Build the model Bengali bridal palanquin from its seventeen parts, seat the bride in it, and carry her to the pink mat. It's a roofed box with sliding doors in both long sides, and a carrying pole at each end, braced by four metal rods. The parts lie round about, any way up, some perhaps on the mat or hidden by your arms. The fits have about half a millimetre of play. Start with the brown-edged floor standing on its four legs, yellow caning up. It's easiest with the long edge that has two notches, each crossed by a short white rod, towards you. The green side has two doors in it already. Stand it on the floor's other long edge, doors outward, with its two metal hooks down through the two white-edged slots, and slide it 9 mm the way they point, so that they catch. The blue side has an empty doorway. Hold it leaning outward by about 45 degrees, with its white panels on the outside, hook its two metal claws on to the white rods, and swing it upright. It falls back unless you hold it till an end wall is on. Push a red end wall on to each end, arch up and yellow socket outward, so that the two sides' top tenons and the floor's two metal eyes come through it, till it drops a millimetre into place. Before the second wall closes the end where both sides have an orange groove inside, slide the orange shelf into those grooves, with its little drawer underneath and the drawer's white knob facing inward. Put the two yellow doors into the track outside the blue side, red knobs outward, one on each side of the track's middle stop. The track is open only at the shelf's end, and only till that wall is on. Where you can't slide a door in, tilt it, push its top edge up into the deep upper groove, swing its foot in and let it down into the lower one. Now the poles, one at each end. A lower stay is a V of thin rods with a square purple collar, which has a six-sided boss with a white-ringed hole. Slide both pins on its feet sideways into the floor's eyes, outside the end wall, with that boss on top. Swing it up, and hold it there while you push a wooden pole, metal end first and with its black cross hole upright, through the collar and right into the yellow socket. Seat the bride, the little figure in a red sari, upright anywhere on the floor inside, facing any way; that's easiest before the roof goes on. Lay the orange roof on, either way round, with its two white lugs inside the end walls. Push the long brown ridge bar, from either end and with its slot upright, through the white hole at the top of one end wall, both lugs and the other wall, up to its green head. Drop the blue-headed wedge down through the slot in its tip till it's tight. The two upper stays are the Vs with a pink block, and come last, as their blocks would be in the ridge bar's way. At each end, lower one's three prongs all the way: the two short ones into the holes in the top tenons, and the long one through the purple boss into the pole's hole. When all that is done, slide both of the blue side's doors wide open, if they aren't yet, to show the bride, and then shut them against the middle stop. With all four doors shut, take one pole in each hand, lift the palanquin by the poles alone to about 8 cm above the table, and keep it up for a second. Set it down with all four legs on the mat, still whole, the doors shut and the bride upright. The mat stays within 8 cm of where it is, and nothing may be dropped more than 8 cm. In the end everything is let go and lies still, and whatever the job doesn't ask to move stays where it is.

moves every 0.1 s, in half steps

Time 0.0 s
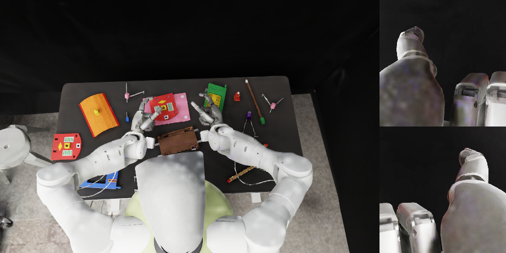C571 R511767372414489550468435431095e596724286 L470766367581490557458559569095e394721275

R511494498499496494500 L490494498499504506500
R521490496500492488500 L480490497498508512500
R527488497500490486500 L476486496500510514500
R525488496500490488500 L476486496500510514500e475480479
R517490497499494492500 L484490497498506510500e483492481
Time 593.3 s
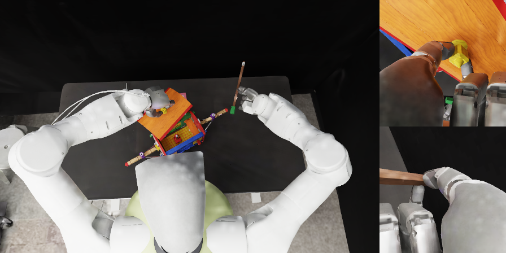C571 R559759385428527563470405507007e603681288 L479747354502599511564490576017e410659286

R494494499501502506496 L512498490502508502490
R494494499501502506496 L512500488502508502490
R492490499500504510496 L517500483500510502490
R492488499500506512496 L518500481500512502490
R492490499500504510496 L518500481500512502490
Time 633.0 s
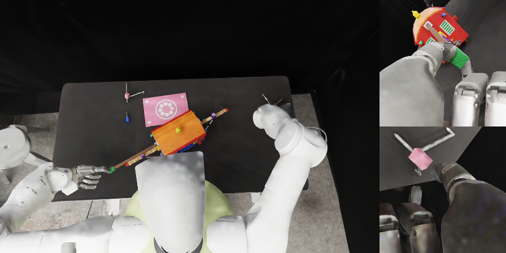C571 R608785377498585553402489515027e584682301 L424771296600502499498600499013e372688231

hold
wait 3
L502500502
L506500503
L506500503
L506500503
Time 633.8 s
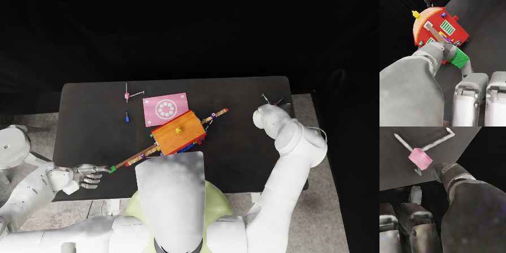C571 R608785377498585553402489515027e584682301 L425771297600502499498600499013e372689231

L507500505
L506500503
L504500503
L506500503
L507500505
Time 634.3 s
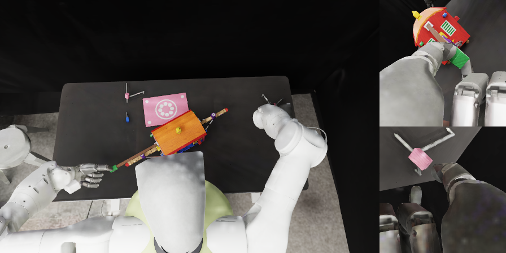C571 R608785377498585553402489515027e584682301 L426771298600502499498600499013e372689232

L505500505
L506500503
L504500503
L506500503
L506498503
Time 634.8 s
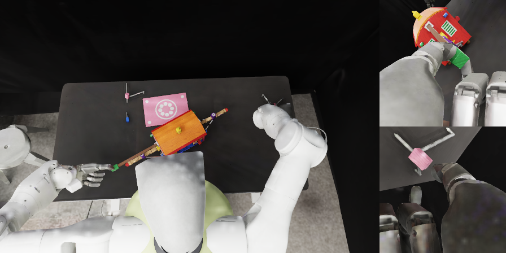C571 R608785377498585553402489515027e584682301 L428771298600502499498600499013e372690232

L505498505
L507500505
L507500505
L504500503
L504500503
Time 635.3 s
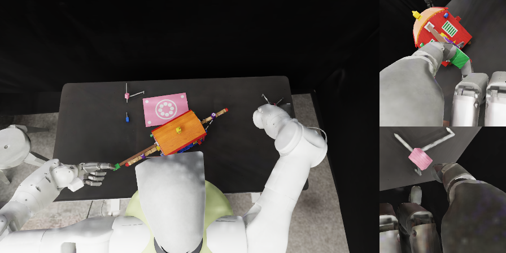C571 R608785377498585553402489515027e584682301 L429771299600502499498600499013e372691232

L506500503
L508500503
L500500500
L500500500
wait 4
L504498503
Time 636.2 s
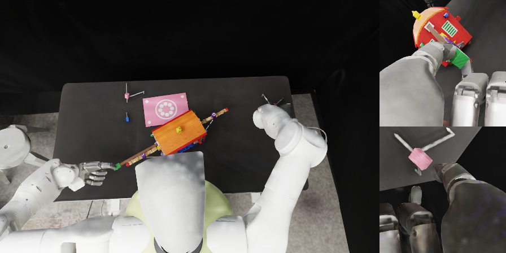C571 R608785377498585553402489515027e584682301 L430771300600502499498600499013e372691233

L506498503
L506498503
L504498503
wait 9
L498500498
L494502497
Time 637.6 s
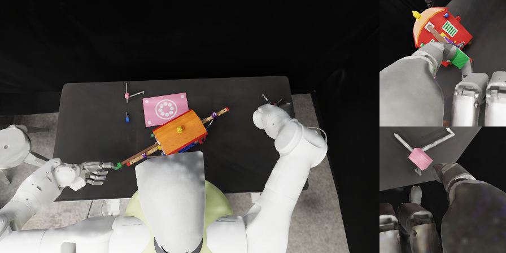C571 R608785377498585553402489515027e584682301 L430770300600502499498600499013e372691233

L496502497
hold
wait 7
L500500500497500504490
hold
hold
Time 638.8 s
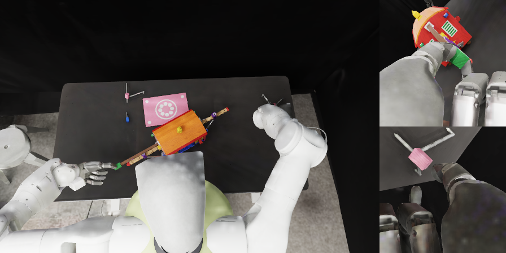C571 R608785377498585553402489515027e584682301 L430770300600503499497600498013e372691233

hold
hold
hold
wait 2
L504500503
L506500503
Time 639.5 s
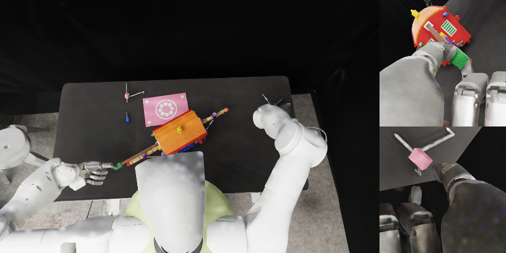C571 R608785377498585553402489515027e584682301 L431771300600503499497600498013e372691233

L504500503
hold
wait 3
L504498503
L506498503
L506500503
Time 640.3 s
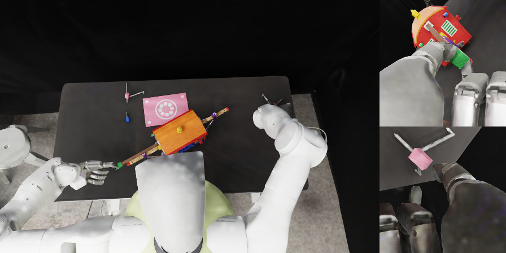C571 R608785377498585553402489515027e584682301 L431771301600503499496600498013e372691233

L504500503
hold
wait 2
L500498500504500501490
hold
L500498500506500501490
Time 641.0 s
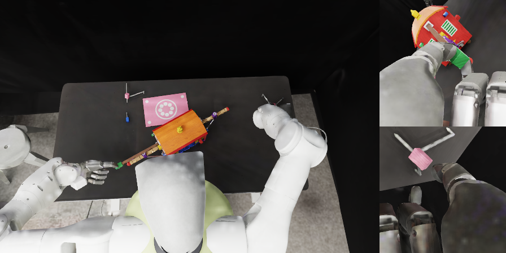C571 R608785377498585553402489515027e584682301 L431771301600504499496600500013e372691233

L500500500508500503490
hold
hold
hold
hold
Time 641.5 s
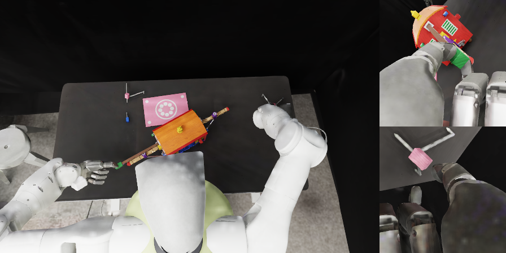C571 R608785377498585553402489515027e584682301 L432771301600505499495600502013e372691232

hold
hold
L502498500
L506498503
L506500503
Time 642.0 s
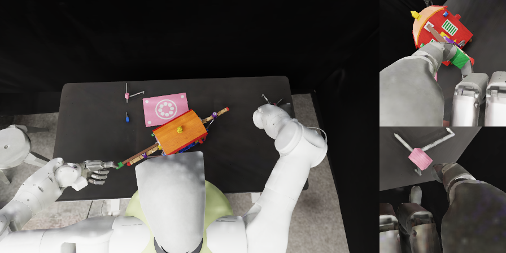C571 R608785377498585553402489515027e584682301 L432771301600506499494600502013e372691232

hold
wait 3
L502500502
L506500503
L508500503
L504500503
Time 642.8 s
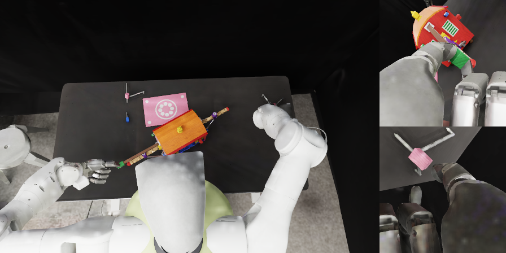C571 R608785377498585553402489515027e584682301 L433771302600506499494600502013e372691233

hold
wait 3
L504500503
L506500503
L506500503
L506500503
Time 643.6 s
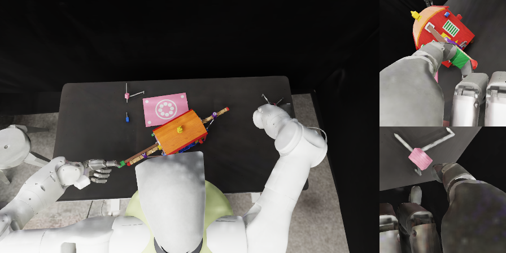C571 R608785377498585553402489515027e584682301 L434771302600506499494600502013e372692233

L506500503
L506500503
L504500503
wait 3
L502500502
L506500503
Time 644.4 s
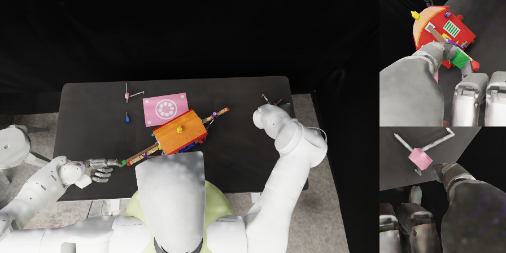C571 R608785377498585553402489515027e584682301 L435771303600506499494600502013e372693233

L506500503
L506500503
L507500505
L507500505
L506500503
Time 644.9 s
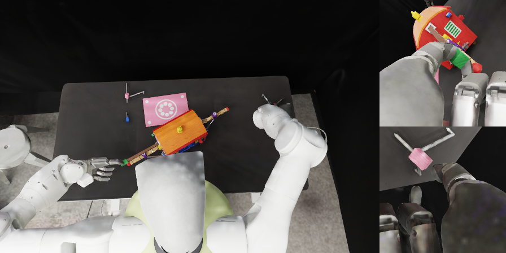C571 R608785377498585553402489515027e584682301 L437771304600506499494600502013e372694234

L506500503
L504500503
hold
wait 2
L504500501
L506500503
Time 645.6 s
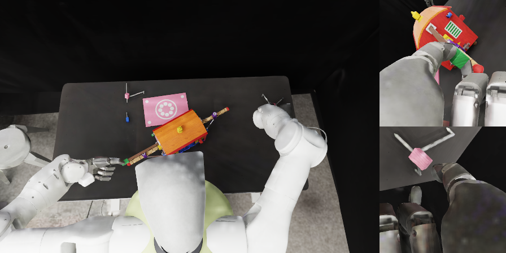C571 R608785377498585553402489515027e584682301 L438771305600506499494600502013e372694234

L506500503
L506498503
L506498503
L508500503
L508500503
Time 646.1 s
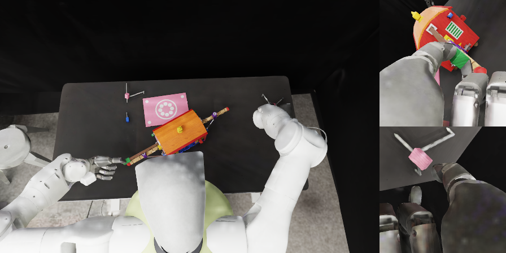C571 R608785377498585553402489515027e584682301 L440770305600506499494600502013e372695235

L508500503
L506500503
L506498503
L506498503
L508500503
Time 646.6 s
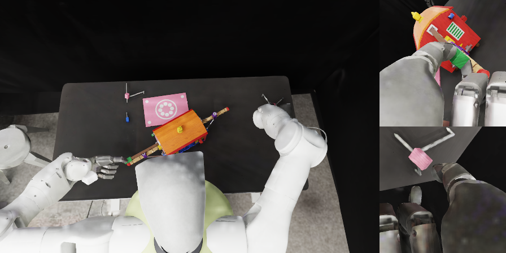C571 R608785377498585553402489515027e584682301 L441770306600506499494600502013e372696235

L508500503
L508500503
L506500503
L506498503
L506498503
